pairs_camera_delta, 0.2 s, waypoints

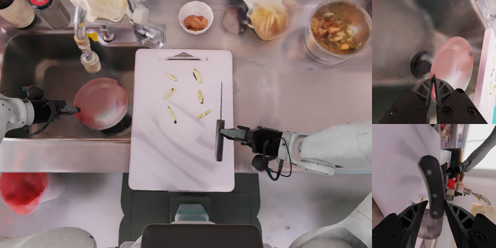R 103 26 781, -89 -18 42, -38 -22 -90, 37. L -365 -48 906, 52 -9 85, 79 -32 -52, 3. Camera 861, -1 -21 -98

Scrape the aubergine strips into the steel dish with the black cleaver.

R: position x=-1 y=+2 z=+0 rotation rx=+0.6 ry=-1.1 rz=-0.8 grip=-37 | L: position x=+0 y=+0 z=+0 grip=-3
